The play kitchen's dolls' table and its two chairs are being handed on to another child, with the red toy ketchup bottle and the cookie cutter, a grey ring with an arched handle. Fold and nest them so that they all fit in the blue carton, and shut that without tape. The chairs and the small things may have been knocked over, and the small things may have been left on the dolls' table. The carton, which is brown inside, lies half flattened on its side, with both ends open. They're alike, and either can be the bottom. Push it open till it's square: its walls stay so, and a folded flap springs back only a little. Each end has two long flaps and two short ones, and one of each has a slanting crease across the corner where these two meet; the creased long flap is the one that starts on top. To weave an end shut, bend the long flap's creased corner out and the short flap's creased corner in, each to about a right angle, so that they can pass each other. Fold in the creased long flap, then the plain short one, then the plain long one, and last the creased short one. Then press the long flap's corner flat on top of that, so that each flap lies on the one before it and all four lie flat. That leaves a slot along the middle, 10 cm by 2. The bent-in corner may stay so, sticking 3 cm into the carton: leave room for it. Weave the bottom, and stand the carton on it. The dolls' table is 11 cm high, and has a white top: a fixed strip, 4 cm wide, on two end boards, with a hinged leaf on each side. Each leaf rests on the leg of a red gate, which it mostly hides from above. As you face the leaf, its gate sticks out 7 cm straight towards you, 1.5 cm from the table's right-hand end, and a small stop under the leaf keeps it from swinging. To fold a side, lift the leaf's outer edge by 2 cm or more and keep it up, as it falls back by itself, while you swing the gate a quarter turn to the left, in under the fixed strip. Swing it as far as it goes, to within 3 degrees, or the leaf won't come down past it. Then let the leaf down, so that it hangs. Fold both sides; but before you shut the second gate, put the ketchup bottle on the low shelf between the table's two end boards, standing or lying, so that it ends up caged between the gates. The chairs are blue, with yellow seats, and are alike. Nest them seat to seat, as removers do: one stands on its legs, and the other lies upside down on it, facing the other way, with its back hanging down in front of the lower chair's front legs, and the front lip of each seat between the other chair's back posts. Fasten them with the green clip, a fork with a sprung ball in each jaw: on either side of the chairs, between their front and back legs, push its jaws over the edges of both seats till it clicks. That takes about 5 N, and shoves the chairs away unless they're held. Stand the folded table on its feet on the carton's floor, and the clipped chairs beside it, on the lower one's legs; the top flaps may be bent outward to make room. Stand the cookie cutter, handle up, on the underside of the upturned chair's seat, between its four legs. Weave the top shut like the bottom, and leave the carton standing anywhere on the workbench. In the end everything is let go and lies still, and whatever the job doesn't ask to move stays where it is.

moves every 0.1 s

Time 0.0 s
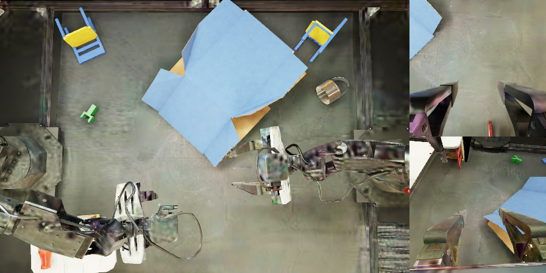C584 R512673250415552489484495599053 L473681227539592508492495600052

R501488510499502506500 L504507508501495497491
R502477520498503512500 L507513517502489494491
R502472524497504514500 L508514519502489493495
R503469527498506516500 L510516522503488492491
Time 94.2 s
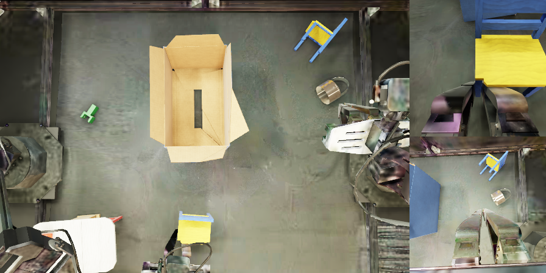C584 R565652282489574566599509507000 L483702213503559581401494508005

L509499495501497495496
L508499496501497496496
L507498496501497496496
L507498497501497496496
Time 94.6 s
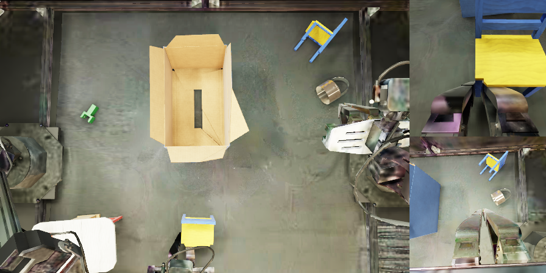C584 R565652282489574566599509507000 L485703211502559581400497504005

L507498497501497496496
L505496498501498497496
L504495500501499497496
L503494501
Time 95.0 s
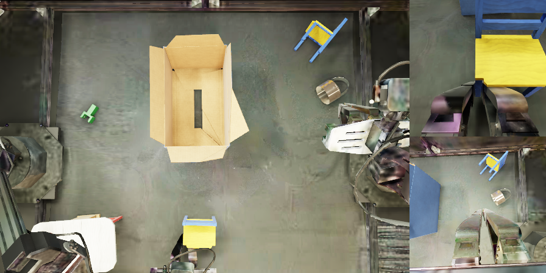C584 R565652282489574566599509507000 L486704210502558581400499503005

L502494501
L502494501
L502495501
L501495501
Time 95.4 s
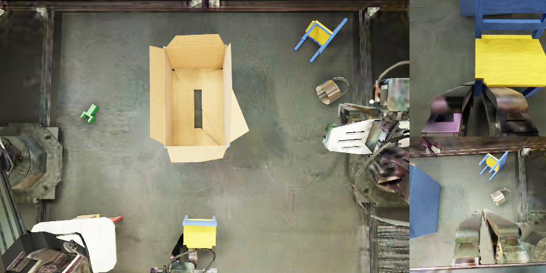C584 R565652282489574566599509507000 L487704210502558582400500503005

L501495500
L500496500
L500496500
L500496500
L500497500
L500497500
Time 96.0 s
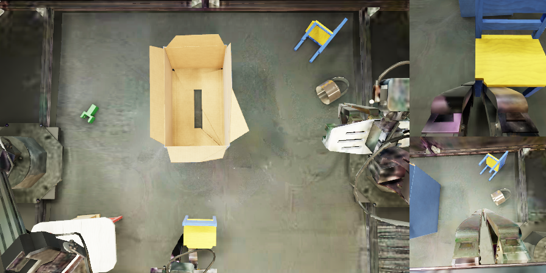C584 R565652282489574566599509507000 L487703210502558582400501503005

hold
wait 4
L500504500500499501496
L500507500
L500510500500498501496
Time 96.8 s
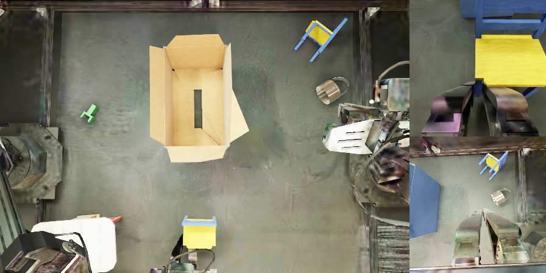C584 R565652282489574566599509507000 L487703210502558582400501502005

L500513500
L500516500501498501496
L501516500
L500514501
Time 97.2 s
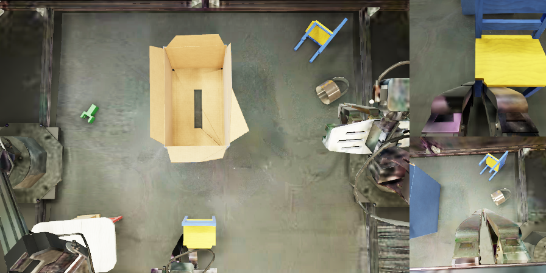C584 R565652282489574566599509507000 L487705210501557582400501501005

L500512501
L501510501
L500510501
L501509501
L501509501
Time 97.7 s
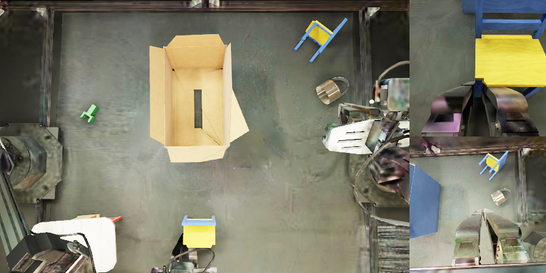C584 R565652282489574566599509507000 L487706210501557582400500500005

L501507501
L501503501
L501502502
hold
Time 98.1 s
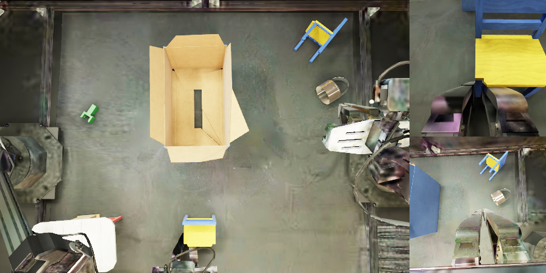C584 R565652282489574566599509507000 L487707210500557582400500500005

hold
hold
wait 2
R502509511499505500514 L499500499500499500523
R504519523497512499507 L499500499500499500523
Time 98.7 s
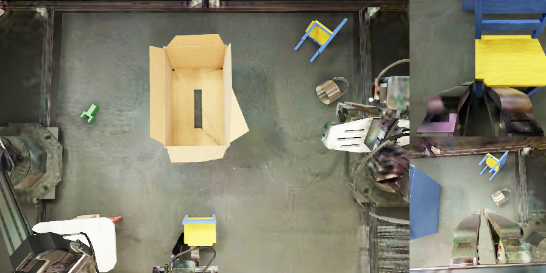C584 R565654284490575566599509504006 L487707210500557582400500500018

R505522525497513499500 L499499500500500500517
R506524526496513499500
R505526527496514499505
R505524525496513499505
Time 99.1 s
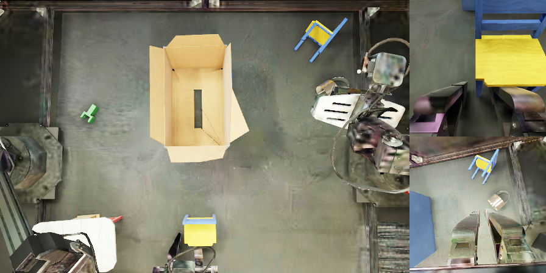C584 R566661294502577563599508487007 L487707210500557582400500500027

R505525526496513499507 L499492489
R505526527496514499505 L499484478
R506523524496513499500 L500483475
R505522524497513500506 L491478478497502501500
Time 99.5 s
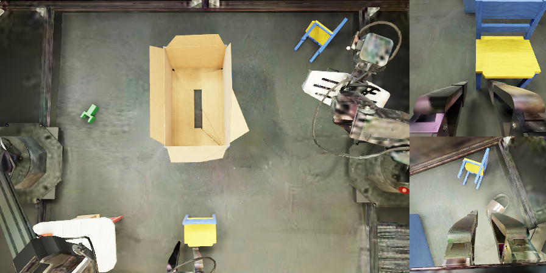C584 R568670303514580558596504471014 L487703205499557582400500499027

R503521525497513501506 L484471483493503502500
R502519525497513501500 L483467487492503502500
R502518525497513501505 L481463491490504502500
R501517525497513501505 L477463494489504503500
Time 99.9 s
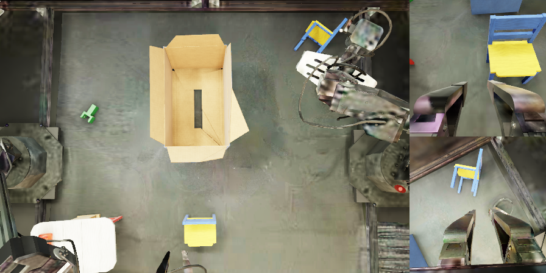C584 R570678311524582552590501456021 L481694202499564577400497501027

R502518526497514502500 L475462495488505503500
R500511518499510502500 L482473496491504502500
R500511518499509502505 L481475499491504503500
R500513520498510501505 L476473501490504503500
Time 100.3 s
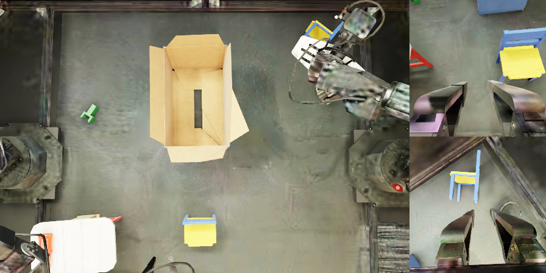C584 R570684318531583546584500445026 L474684201499572569400495505027

R502516526497513501500 L473466502488505503500
R501510518498510502500 L481476500491504502500
R499503509500505502500 L479482507490504503500
R497497502 L475484515488505504500
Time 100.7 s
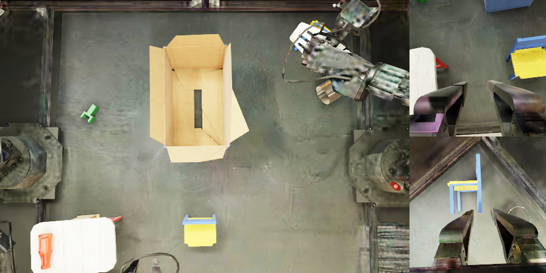C584 R572689324535584540578497437027 L466676203500580560401492510027

R497496501 L472481520486505504500
R497495501 L474487527487504504500
R497495501 L476494532488504504500
R498497501 L476498535488504504500
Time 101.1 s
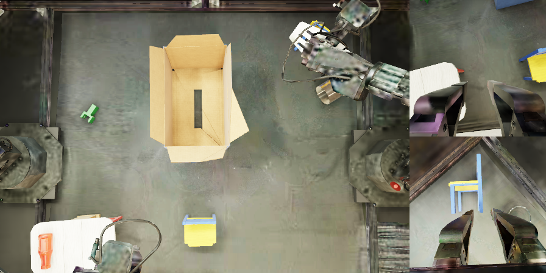C584 R571689324535584541578498437027 L457671212499589546402490517027

R498497500 L484499523492502503500
R499497500 L485501523493502503500
R499497500 L482503527491503503500
L479502534489503503500
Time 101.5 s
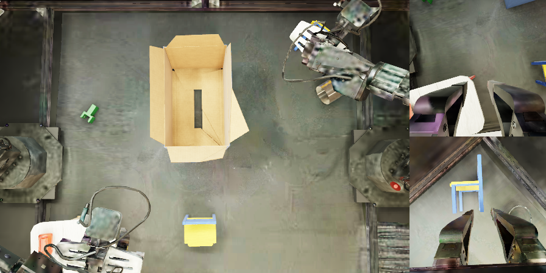C584 R571688324534584541578499437027 L451670222498593536403490521027

L486503524493502503500
L485504524493502503500
L482505527492504504500
L479504533490504504500
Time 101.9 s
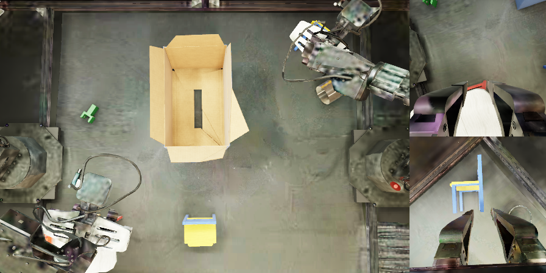C584 R571688324534585541578499437027 L445670231496596527404489526027

L486504524493502503500
L486504523493502503500
L483505526491503504500
L479505533490502505500
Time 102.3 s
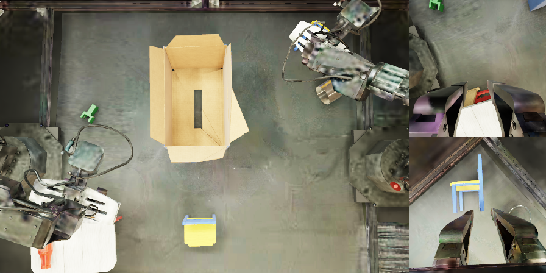C584 R571688324534585541578499437027 L439670241494598517405489531027

L486505523493501504500
L486505522493501504500
L483505525491504504500
L480505533490502504500
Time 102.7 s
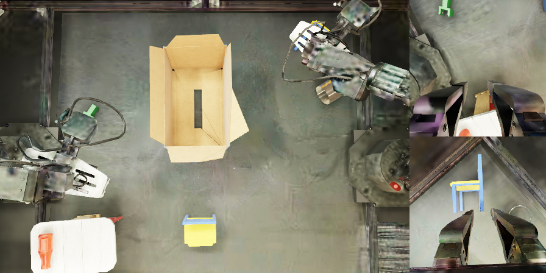C584 R571688324534585541578499437027 L433670251492599507407490535027

L485505523493501504500
L486505522492501504500
L483505525490504505500
L480505534489502506500
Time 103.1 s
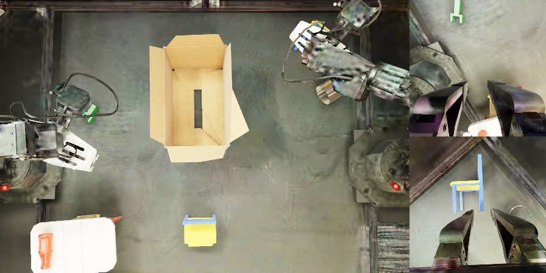C584 R571688324534585541578499437027 L427670261489599498409491540027

L486505523492500504500
L489510522491501505505
L491514526488504505505
L489517533486503506500
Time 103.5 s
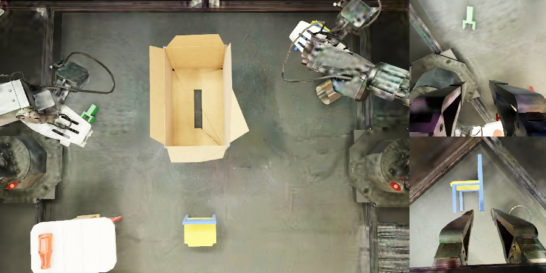C584 R571688324534585541578499437027 L422673271484598487411491544031

L495523533486502506500
L502528530486503505500
L507530529486503504500
L512532527487503504500
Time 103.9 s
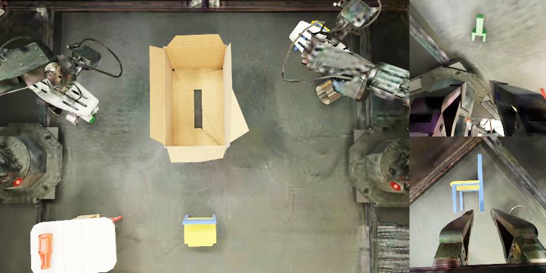C584 R571688324534585541578499437027 L420682281477593472413493549031

L515534526488503503500
L516533523489503503500
L513525516492502502500
L511521513493501501500
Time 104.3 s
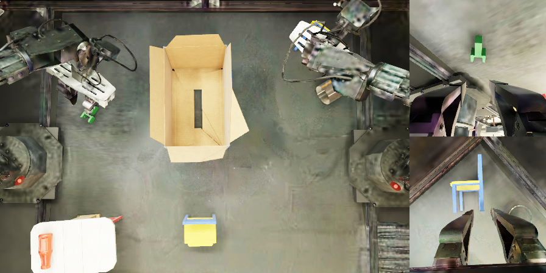C584 R571688324534585541578499437027 L424691288472588463415495553031

L510519513494501501500
L509518512494501501500
L508516510495501500500
L508513508496501500500
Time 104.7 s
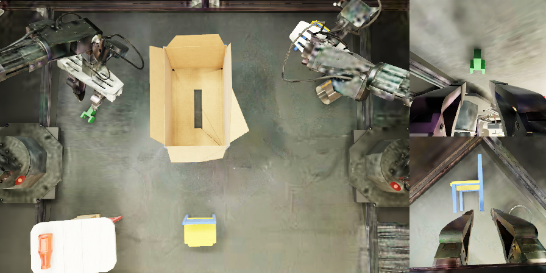C584 R571688324534585541578499437027 L426697291470586458416497554031

L507512507496500500500
L506510507496501500500
L505509506496500500500
L505509505497500500500
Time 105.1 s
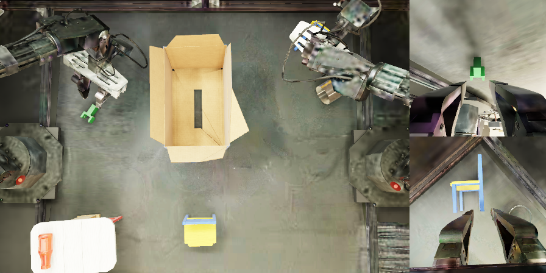C584 R571688324534585541578499437027 L427699293469584455416498555031

L505509505497500500500
L504507504
L503505502
L503503501
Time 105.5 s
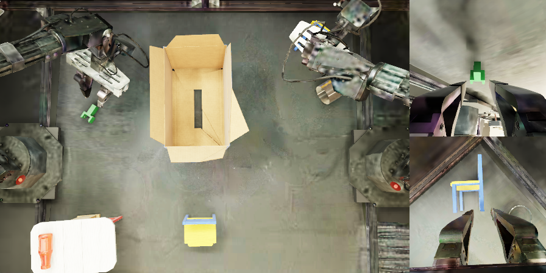C584 R571688324534585541578499437027 L427701294468583454417498555031

L503503501
L502502501
hold
hold
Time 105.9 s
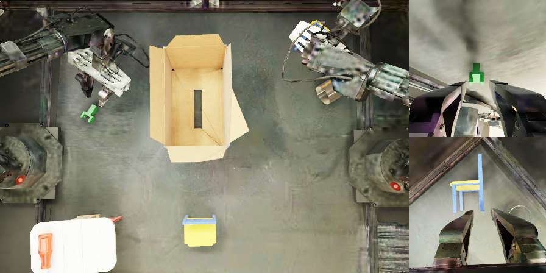C584 R571688324534585541578499437027 L428701294469583454417499555031

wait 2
R505511505500500501500
R511522509501500502500
R516529511
R518530511
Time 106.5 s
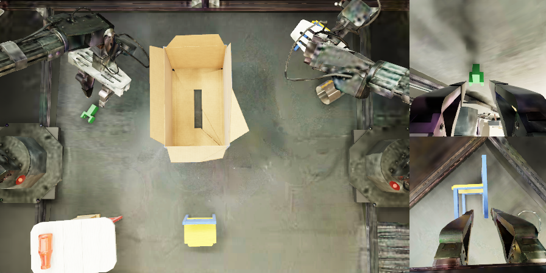C584 R572693328531585544578504438027 L428701294469583454417499555031

R513521505
R510514500498501498500
R508508498498501498500
R507507497498501498500
